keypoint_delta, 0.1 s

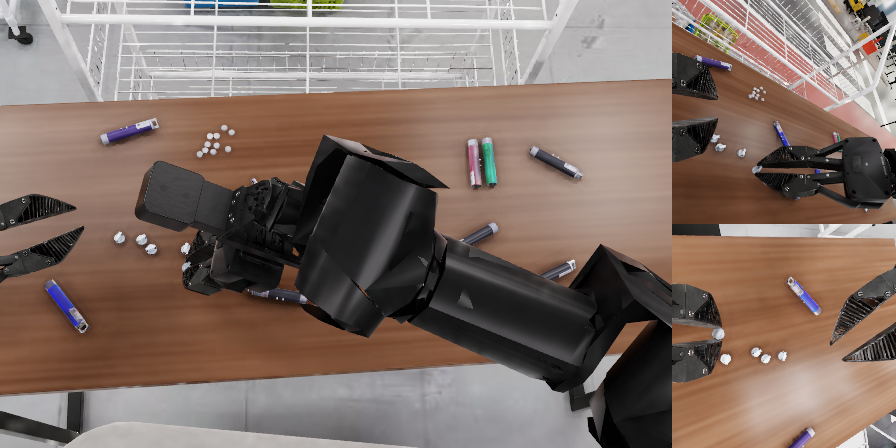R -120 807 239, -52 85 8, 16 0 99, 11. L -245 754 270, 69 50 52, 35 39 -85, 18. Camera 901, 5 94 34, 100 -5 0

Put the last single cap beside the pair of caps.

R478503506502500507497500484 L500500500501502496498498504
